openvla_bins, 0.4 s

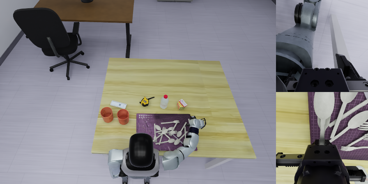R 406 271 1195, -2 33 94, -100 5 -3, 9. L -181 623 1304, -6 23 97, -98 16 -10, 57. Camera 1184, 1 -57 -82

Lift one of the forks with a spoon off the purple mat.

106 81 121 151 112 78 0 128 128 128 128 128 128 178
